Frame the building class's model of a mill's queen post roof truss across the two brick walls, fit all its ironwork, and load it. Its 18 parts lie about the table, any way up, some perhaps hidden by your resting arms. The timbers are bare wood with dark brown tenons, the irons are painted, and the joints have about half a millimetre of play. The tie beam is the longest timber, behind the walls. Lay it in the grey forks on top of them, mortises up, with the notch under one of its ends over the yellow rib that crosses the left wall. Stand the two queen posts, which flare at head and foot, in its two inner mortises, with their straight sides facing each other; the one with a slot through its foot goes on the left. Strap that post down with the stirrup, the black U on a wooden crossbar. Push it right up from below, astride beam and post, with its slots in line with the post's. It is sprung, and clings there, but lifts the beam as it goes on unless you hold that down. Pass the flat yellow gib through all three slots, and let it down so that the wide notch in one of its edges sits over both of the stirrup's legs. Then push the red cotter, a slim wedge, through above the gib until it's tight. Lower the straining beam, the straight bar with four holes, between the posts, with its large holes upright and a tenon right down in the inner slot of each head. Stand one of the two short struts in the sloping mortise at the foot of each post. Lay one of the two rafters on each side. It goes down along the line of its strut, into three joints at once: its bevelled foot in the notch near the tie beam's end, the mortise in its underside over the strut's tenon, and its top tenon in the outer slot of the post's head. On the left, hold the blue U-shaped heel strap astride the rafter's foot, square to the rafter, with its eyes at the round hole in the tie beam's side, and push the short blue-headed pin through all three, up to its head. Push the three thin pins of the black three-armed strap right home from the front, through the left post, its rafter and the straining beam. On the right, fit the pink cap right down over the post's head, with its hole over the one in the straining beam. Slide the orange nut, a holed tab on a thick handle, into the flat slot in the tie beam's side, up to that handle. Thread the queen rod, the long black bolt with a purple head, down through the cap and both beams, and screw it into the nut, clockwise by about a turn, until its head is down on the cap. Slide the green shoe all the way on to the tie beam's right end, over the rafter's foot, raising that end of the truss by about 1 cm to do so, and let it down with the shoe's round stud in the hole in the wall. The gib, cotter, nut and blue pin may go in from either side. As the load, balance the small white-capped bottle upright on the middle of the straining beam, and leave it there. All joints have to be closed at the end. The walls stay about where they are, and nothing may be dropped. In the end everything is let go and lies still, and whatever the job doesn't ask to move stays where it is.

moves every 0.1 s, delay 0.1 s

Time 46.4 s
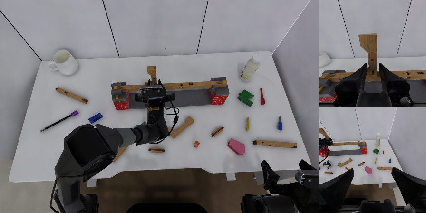C563 R582647281496549587600503502100 L492665363496516599600503503031

L498482499504498498500
L498484499504499499500
L499489500
L500494500
L501497500
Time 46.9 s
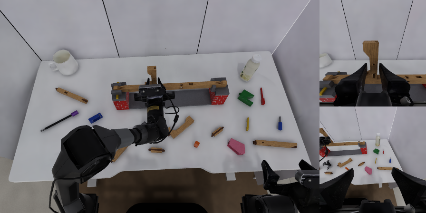C563 R582647281496549587600503502100 L491661363495513599600501505031

hold
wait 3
L501498495
L502497490
L502497485
L500499483
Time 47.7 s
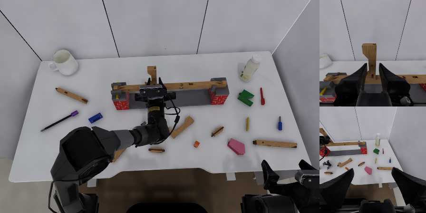C563 R582647281496549587600503502100 L492659362496512599600501504031

L512502481497505498500
L524505480495511495500
L524506484494511495500
L531510488492514495540
L538511490491518494540
